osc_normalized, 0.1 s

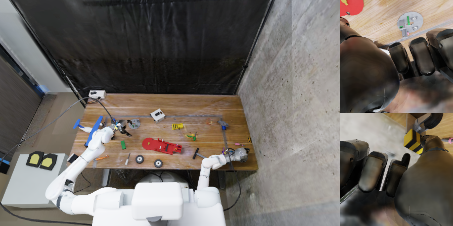R 388 -629 69, 20 -60 -77, 7 79 -60, 31, tips -28 -141 239, -27 -182 241, -7 -144 142, 13 -146 138, 32 -150 128. L 521 235 189, -5 -33 -94, 99 14 -10, 95, tips -45 118 232, -49 229 232, -12 152 144, 5 158 133, 24 162 123. Camera -106 -29 1373, 55 -2 -83, -2 -100 2

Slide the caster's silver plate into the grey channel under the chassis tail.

[0.002, -0.012, -0.007, 0.000, 0.000, 0.000, 0.31, 0.000, 0.000, 0.000, 0.000, 0.000, 0.000, 0.000, 0.000, 0.000, 0.000, 0.000, 0.000, 0.000, 0.000, 0.000, 0.000, 0.000, 0.000, 0.000, 0.000, 0.000, -1.00, 0.000, 0.000, 0.000, 0.000, 0.000, 0.000, 0.000, 0.000, 0.000, 0.000, 0.000, 0.000, 0.000, 0.000, 0.000]
